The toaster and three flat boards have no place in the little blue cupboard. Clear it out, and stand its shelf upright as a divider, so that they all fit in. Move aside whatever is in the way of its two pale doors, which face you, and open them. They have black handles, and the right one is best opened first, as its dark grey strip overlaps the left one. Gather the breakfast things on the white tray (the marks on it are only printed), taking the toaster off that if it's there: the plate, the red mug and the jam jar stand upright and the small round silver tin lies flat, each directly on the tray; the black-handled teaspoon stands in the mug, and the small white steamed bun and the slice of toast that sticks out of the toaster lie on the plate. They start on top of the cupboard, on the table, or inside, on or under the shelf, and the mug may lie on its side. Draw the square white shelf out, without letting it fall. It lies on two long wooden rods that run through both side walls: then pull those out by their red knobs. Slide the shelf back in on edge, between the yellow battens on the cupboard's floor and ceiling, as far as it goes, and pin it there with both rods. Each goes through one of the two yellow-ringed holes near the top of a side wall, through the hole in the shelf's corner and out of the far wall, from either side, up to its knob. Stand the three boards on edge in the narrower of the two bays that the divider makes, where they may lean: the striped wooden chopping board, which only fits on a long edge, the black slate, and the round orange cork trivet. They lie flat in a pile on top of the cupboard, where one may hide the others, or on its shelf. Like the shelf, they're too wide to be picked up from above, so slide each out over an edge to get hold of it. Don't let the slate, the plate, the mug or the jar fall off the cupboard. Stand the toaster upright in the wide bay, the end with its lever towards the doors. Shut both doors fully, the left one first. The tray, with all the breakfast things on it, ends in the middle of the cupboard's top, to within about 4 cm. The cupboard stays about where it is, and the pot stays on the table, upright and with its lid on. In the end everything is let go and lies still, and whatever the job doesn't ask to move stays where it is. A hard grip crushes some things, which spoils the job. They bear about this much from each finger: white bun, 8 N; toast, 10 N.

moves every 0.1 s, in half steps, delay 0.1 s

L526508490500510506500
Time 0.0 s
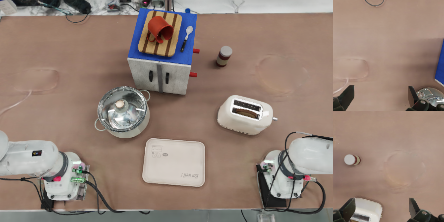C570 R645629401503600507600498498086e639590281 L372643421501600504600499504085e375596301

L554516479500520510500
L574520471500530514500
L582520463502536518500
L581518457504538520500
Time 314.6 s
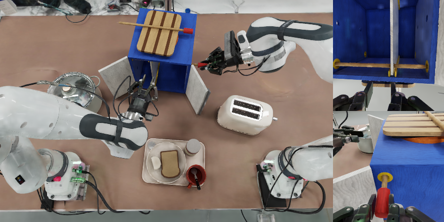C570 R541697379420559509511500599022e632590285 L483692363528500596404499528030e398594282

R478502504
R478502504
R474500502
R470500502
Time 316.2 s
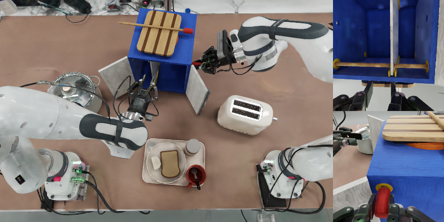C570 R534697380420560509511500599023e629591288 L483692363528500596404499528030e398594282

R496502502
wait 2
R492500502
R488500502500502500490
R482502502
R478502502500500500490
R478502502
R478502504
R478502502
R478502502
R478502502
R478502502
R478502502
R478502502
R486502502
R492500502
R496500502500500500522
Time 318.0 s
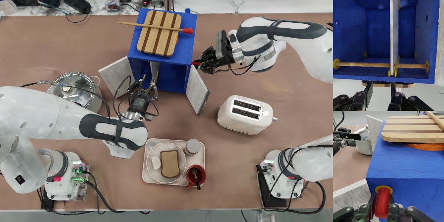C570 R534697380420560509511500599022e629591289 L483692363528500596404499528030e398594282

R498500502500500500522
R498500502500500500522
R500502500500500500516
R510500494498500500505
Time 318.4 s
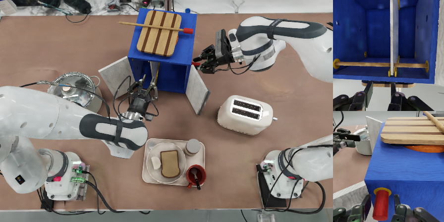C570 R533696381420560510512499599044e629591289 L483692363528500596404499528030e398594282

R518496490
R550466495
R584434499
R582410537498500500500
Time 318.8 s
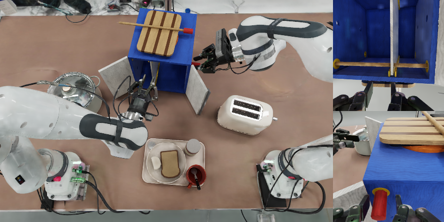C570 R535694383420559510512500599045e630591288 L483692363528500596404499528030e398594282

R567394569500502502500
R549394599
R529404610500502500500
R517418616498502500500
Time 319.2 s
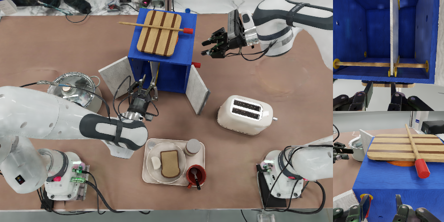C570 R541677395419557513514498599045e632591287 L483692363528500596404499528030e398594282

R509430622
R499468592
R495500560494498496500
R494524528494498494500
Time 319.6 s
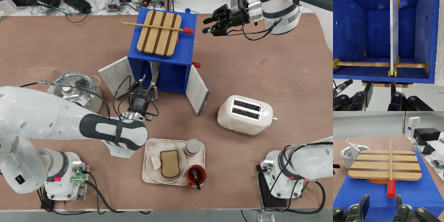C570 R540666410418555515516498599045e631592294 L483692363528500596404499528030e398594282

R502526508494496494500
R502522498496496494500
R502516496498498494500
R500516494498498494500
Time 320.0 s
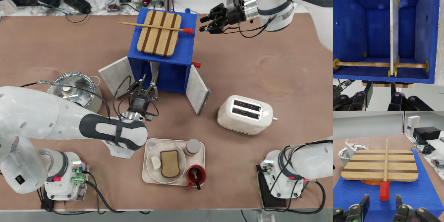C570 R538669412418555513516500599045e629593298 L483692363528500596404499528030e398594282

R498516496498498494500
R498518500498498494500
R502516502
R508514502
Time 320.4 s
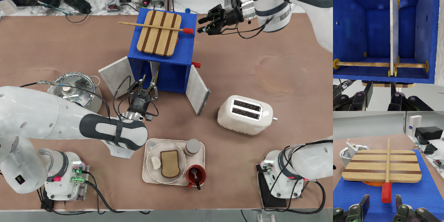C570 R536670411418555512514500599045e629594299 L483692363528500596404499528030e398594282

R512512502
R512510502
R514508500
R514508500
R512508500
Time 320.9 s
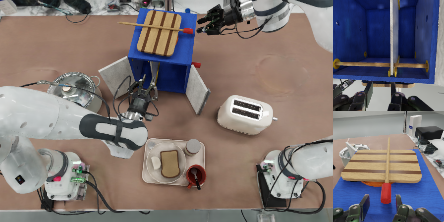C570 R536671412418556512514500599045e629594299 L483692363528500596404499528030e398594282

R512506500
R510504500
R508502500
R506500500
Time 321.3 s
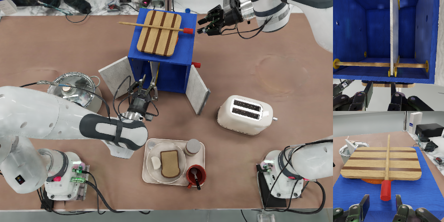C570 R537671412419558512514500599045e629594299 L483692363528500596404499528030e398594282

R504500498
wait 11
R486508498
R472518500500502500500
R460528502
R448536505
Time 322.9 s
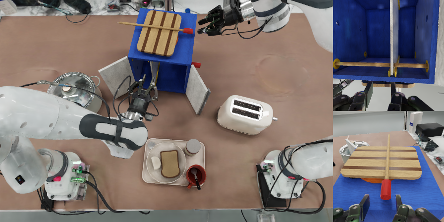C570 R536672411419558511514500599045e628594300 L483692363528500596404499528030e398594282

R446536511
R446532517
R450522521502504504500
R454514525502504506500
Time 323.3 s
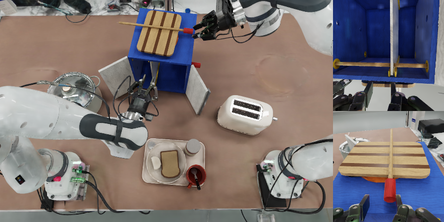C570 R531678410421560510513501599045e626595302 L483692363528500596404499528030e398594282

R458508526502506506500
R462504526504506506500
R464502524504506506500
R466500520504504506500
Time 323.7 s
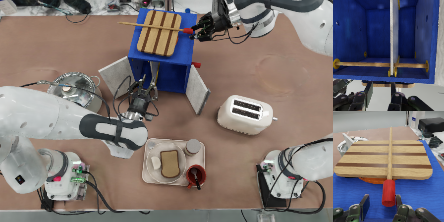C570 R528680411421560510514501599045e625596304 L483692363528500596404499528030e398594282

R470500520502504506500
R472498520502504506500
R474498520502504506460
R476496520502504506460
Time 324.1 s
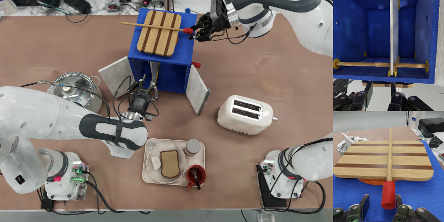C570 R528680411421560510513501599045e625596305 L483692363528500596404499528030e398594282

R476496518502504506460
R476496518502504506470
R478498516504504506478
R484500512504502504478
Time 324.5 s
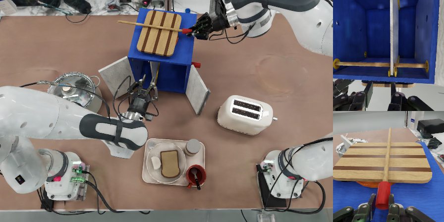C570 R526680413420558512515501599023e624597306 L483692363528500596404499528030e398594282

R492500506504500502478
hold
R504496500
R504496498
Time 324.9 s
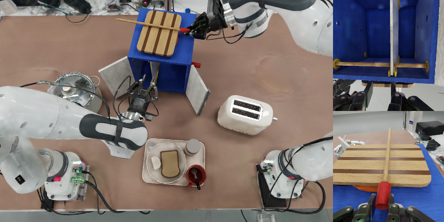C570 R524680414419557513515500599023e623598307 L483692363528500596404499528030e398594282

R504498498
R504498498
R504498498
R530474500
R556448501
R584450503
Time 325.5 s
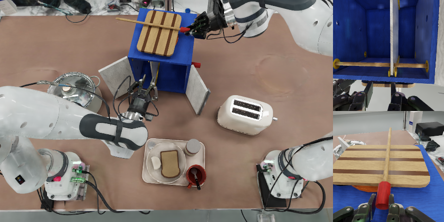C570 R526679415419557514516499599023e624597306 L483692363528500596404499528030e398594282

R604462497
R614484489
R590504479496496494490
R588514475496494492490
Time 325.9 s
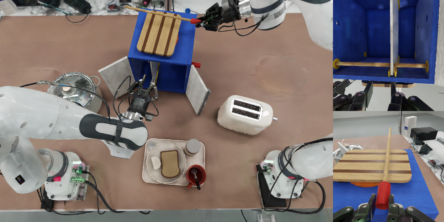C570 R539672419418554516518499598022e628595303 L483692363528500596404499528030e398594282

R590514473496494492490
R600512475496494492490
R584510475496494494490
R588508475496494494490
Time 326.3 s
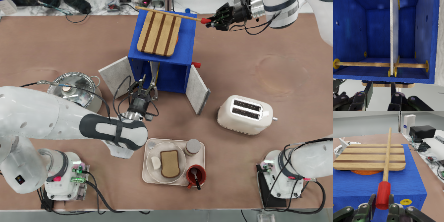C570 R550673420418555515517499598022e631594302 L483692363528500596404499528030e398594282

R592508475496494494490
R602508475496494492490
R584508475496494492490
R586508473496496494490
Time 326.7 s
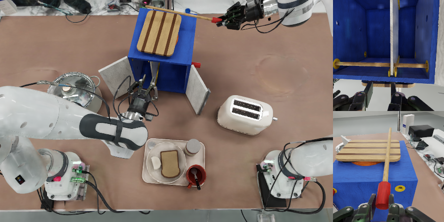C570 R562673421418555515517499599022e634594301 L483692363528500596404499528030e398594282

R588508473496494494490
R600510473496494494490
R582508473496494494490
R586508473496496494490
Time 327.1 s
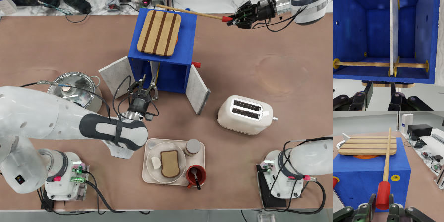C570 R574673422418555515517499599022e636593300 L483692363528500596404499528030e398594282

R588510473496496492490
R598510473496494492490
R578508471494494494490
R582506473494494494490
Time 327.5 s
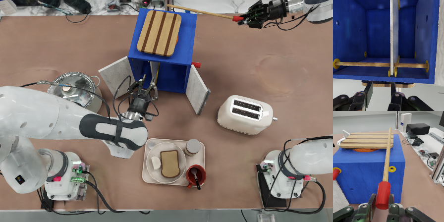C570 R585673422418555515517498599022e638593300 L483692363528500596404499528030e398594282

R586506475494494494490
R596506479496494494490
R578504481496494494490
R580504485494494494490
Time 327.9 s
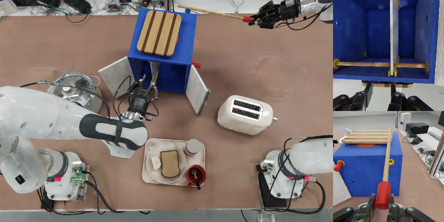C570 R597673422418555515517498599022e640593300 L483692363528500596404499528030e398594282

R584508487494494494490
R594510489494494494490
R578512491494494494490
R582518493492494494490
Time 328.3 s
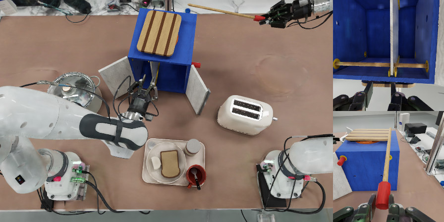C570 R608672422418555516517497598022e643594301 L483692363528500596404499528030e398594282

R586522495492494494490
R596524497492492494490
R578522495492492494490
R556550493492494494490
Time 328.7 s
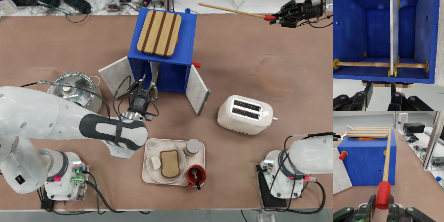C570 R620672423418554516517497598022e644595304 L483692363528500596404499528030e398594282

R534578492492494494490
R520596488492492494490
R516582488492494494490
R512576488492496494490
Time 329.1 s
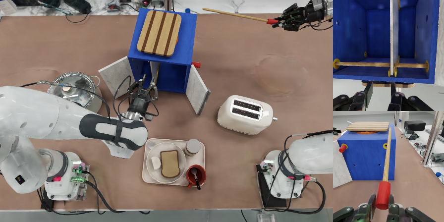C570 R623682424418555514515498599022e646597309 L483692363528500596404499528030e398594282

R508564488494498496490
R506554488494498496490
R502550488494500496490
R500544486
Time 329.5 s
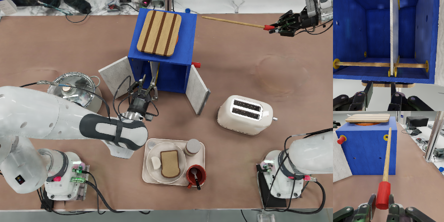C570 R624689424419557513514498599022e646598312 L483692363528500596404499528030e398594282

R498540486
R496536486
R494532486
R494532488
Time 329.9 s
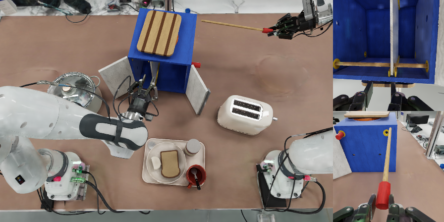C570 R624693424419557512514499599022e646599314 L483692363528500596404499528030e398594282

R492532488
R494526488
R494522488
R496516488
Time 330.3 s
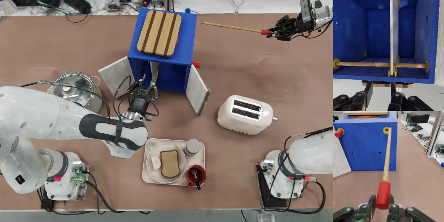C570 R624695424419557512514499599022e646600315 L483692363528500596404499528030e398594282

R496512488
R496512488
R496510490
R496508492
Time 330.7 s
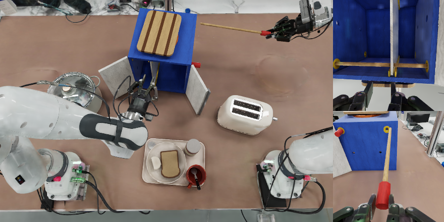C570 R623696423419558512514500599022e646600315 L483692363528500596404499528030e398594282

R498502494
hold
hold
R502496498
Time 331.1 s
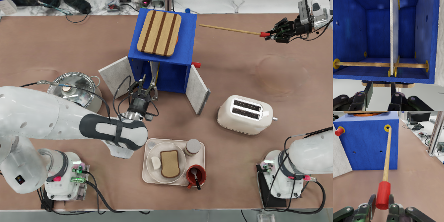C570 R623697422419558512514500599022e645600315 L483692363528500596404499528030e398594282

R502496498
R500496498
R500496498
R500496498
R500496498
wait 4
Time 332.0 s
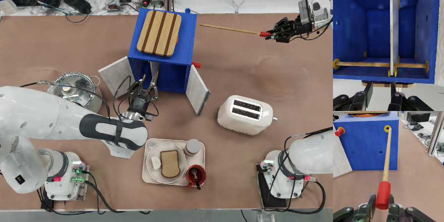C570 R623697422419558512515500599022e645600315 L483692363528500596404499528030e398594282

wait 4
R500502502500498500490
R496502502500496498490
R494504502500494498490
R492506504500492496490
R492506504500492496490
R494508506500490494490
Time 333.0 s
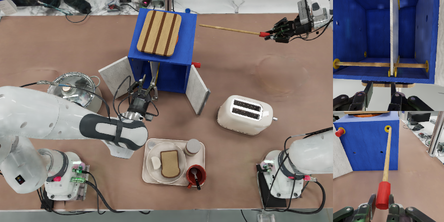C570 R622697422419558511514500599022e645600315 L483692363528500596404499528030e398594282

R498508506500492494490
R502508506500492494490
R504508508500492494490
R506508508500494496490
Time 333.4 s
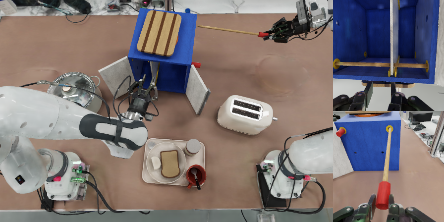C570 R621697422419558510513500599022e645600315 L483692363528500596404499528030e398594282

R504506508500494496490
R504508508500494496490
R502508506
R502508506
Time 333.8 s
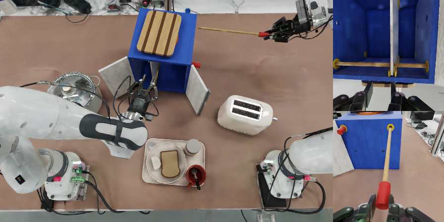C570 R621697422420560509510499599022e645600315 L483692363528500596404499528030e398594282

R502506504
hold
hold
R500496496
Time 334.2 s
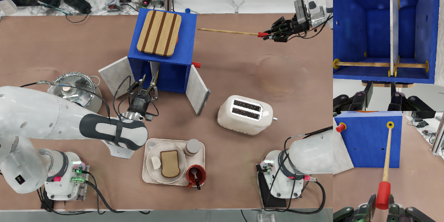C570 R621698423421560508510500600022e645601317 L483692363528500596404499528030e398594282

R502494496
R502496496
R502496496
R502496496
R500496496
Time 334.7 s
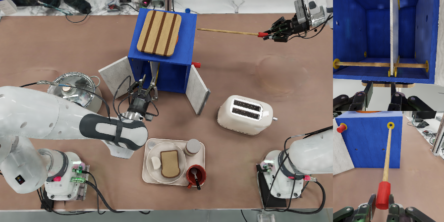C570 R621698423420560508509500600022e645601317 L483692363528500596404499528030e398594282

R500496496
R500496496
R500496496
R500498496
R500498496
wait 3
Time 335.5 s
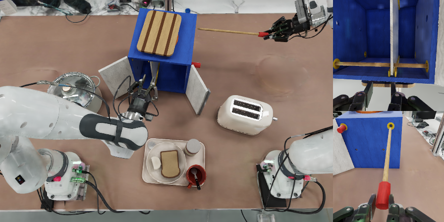C570 R621698423420560507509500600022e645601317 L483692363528500596404499528030e398594282

hold
R494502498
R490502498
R486500500
R482500502
R482500502
R486500502
R488502502
R490502504
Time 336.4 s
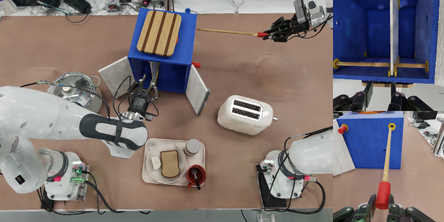C570 R620698423420560507509500600022e645601316 L483692363528500596404499528030e398594282

R492502504
R492502504
R494500506
R496500506
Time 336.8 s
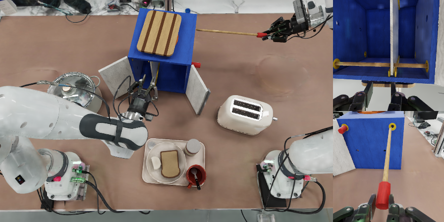C570 R619698423420560507508500600022e645601316 L483692363528500596404499528030e398594282

R498498504
hold
hold
R498500502
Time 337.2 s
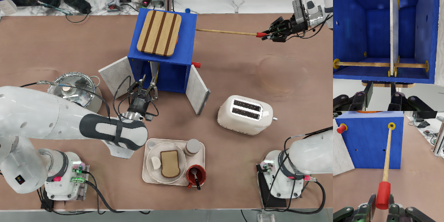C570 R619698423421560507509500600022e644600316 L483692363528500596404499528030e398594282

R496500504
R496500504
R496498504
R496498504
R496498504
R498498504
R498500502
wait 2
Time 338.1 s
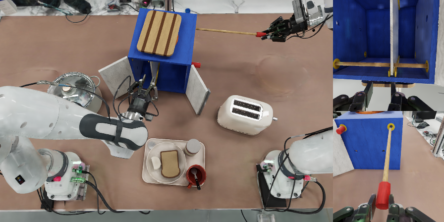C570 R618698423420560508510500600022e644600316 L483692363528500596404499528030e398594282

hold
R496502500
R492502502
R490502502
R488500502
R486500502
R484500502
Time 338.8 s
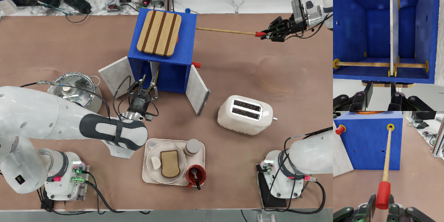C570 R617698423420560508510500600022e644600316 L483692363528500596404499528030e398594282

R482502502
R484502500
R490502500
R494502498
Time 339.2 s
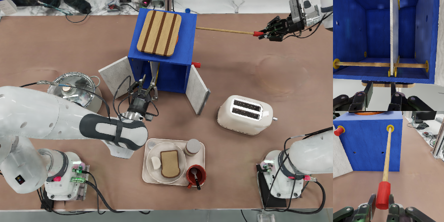C570 R615698424420560508510500600022e643600316 L483692363528500596404499528030e398594282

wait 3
R486500500
R470500502
R458500504
R450500505
